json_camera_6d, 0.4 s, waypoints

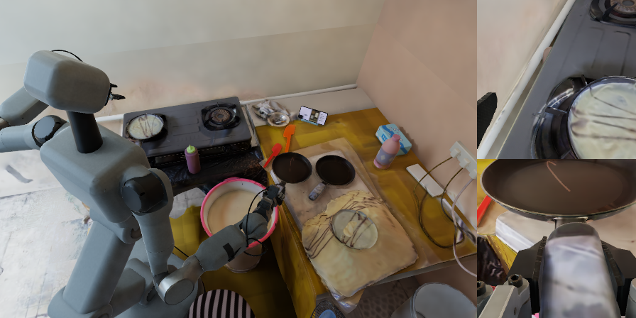R 195 128 1342, 47 -39 79, 87 38 -32, 37. L -583 -332 1453, 67 0 75, 57 64 -52, 100. Camera 1196, -1 -65 -76
{"right": {"position": [0.195, 0.128, 1.342], "rotation": [0.170, -0.838, -0.518, 0.869, 0.375, -0.323], "gripper": 0.037}, "left": {"position": [-0.583, -0.332, 1.453], "rotation": [0.477, -0.770, -0.423, 0.573, 0.638, -0.515], "gripper": 0.100}}

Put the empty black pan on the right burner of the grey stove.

{"right": {"position": [0.133, 0.010, 1.412], "rotation": [0.178, -0.795, -0.579, 0.920, 0.343, -0.188], "gripper": 0.020}, "left": {"position": [-0.583, -0.332, 1.453], "rotation": [0.477, -0.770, -0.423, 0.573, 0.638, -0.515], "gripper": 0.100}}
